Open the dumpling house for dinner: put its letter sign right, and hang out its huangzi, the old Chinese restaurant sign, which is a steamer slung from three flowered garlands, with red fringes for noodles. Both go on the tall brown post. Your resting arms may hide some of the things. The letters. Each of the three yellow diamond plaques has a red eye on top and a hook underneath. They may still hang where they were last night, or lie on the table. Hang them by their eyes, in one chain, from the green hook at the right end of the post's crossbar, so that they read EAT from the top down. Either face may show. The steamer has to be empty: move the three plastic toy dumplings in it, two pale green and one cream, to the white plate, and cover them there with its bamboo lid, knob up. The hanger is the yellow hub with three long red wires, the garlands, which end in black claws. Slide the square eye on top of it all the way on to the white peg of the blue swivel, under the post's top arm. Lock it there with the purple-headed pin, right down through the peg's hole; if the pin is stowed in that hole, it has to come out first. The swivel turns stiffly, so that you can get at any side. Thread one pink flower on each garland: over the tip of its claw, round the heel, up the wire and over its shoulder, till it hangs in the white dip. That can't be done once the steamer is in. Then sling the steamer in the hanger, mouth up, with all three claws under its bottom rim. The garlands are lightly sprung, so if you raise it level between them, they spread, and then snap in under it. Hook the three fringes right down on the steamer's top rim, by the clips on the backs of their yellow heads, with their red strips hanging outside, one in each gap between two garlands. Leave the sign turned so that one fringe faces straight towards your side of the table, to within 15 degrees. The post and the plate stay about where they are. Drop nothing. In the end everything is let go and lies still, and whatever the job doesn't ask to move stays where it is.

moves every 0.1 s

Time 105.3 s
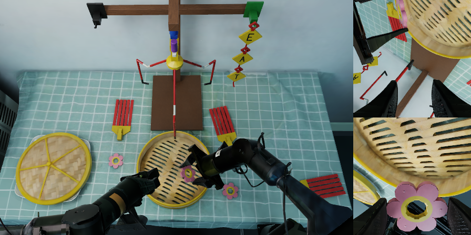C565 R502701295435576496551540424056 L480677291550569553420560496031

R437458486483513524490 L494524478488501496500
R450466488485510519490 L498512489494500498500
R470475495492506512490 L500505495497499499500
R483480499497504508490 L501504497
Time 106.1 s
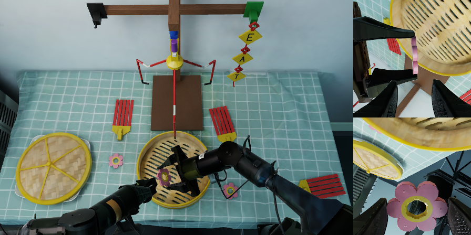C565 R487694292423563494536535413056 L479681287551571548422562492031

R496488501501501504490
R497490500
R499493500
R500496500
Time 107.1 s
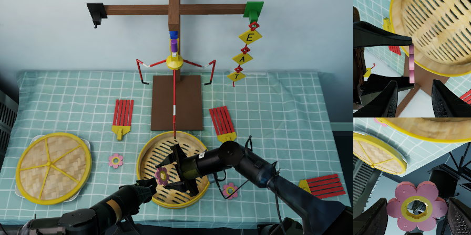C565 R486691292421561495534536413056 L479681287552571548422562492031

L510508506500501499495
L512509507
L511509507
L508509507
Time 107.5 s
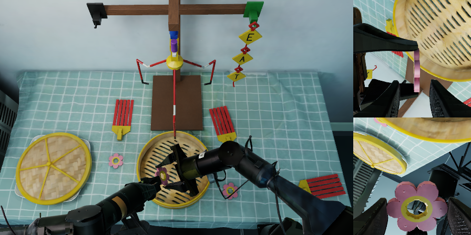C565 R486691292421561495534536413056 L483684289553570547424564491027

L506508506500500501500
L503505504
L503505504
L502507504
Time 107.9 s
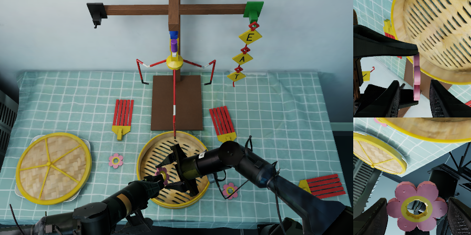C565 R486691292421561495534536413056 L484686290552571547423563491027

L503508505
L502507504
L502504503
L501502502
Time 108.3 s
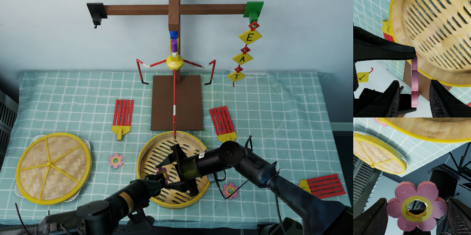C565 R486691292421561495534536413056 L485688291552571547423563491027

hold
hold
L500501500500500502473
L500501500500500502473
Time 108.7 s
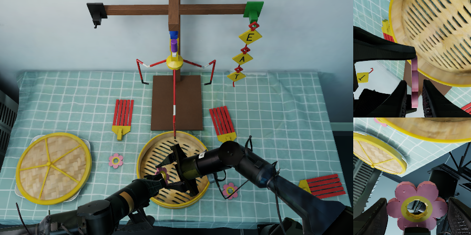C565 R486691292421561495534536413056 L485688291552571547423563491009

L500500500500500501487
hold
hold
hold
hold
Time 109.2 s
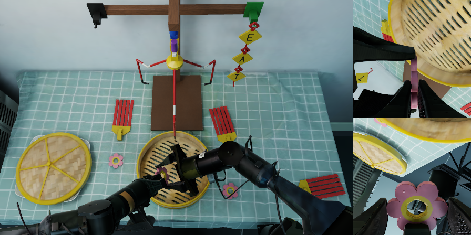C565 R486691292421561495534536413056 L485688291552571547422562491005

hold
hold
hold
R500500500500500499523
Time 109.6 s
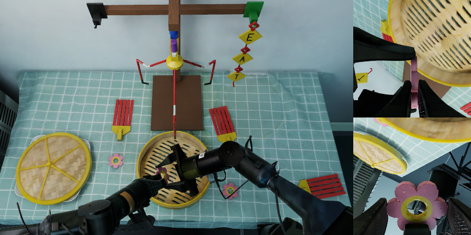C565 R486691292421561495534536413059 L485688291551572547422562490005

R500500500500500500523
R500500500500500500515
hold
hold
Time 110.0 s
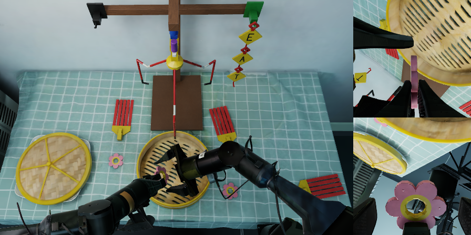C565 R486691292421561495534536413077 L484688291551572547422562490005

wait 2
L493491494500500500496
L484483488500499501496
R512492499499499499500 L485480489491494496496
R524484498499498499500 L491482494481488489496
